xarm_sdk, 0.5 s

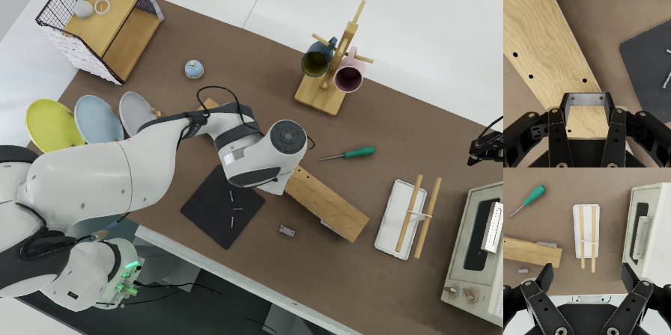R 565 -369 381, -5 -5 -100, 0 -100 5, 88. L 450 38 98, 3 1 -100, -76 65 -2, 45. Camera 228 16 979, 23 10 -97, 41 -91 0
right.set_servo_cartesian([565.1, -369.4, 381.0, 177.4, 3.0, -0.2])
right.set_gripper_position(850)
left.set_servo_cartesian([449.5, 37.5, 98.1, -179.0, 1.8, -130.6])
left.set_gripper_position(439)

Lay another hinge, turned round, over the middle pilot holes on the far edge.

left.set_servo_cartesian([479.5, 55.5, 100.0, -180.2, 0.0, -157.5])
left.set_gripper_position(44)
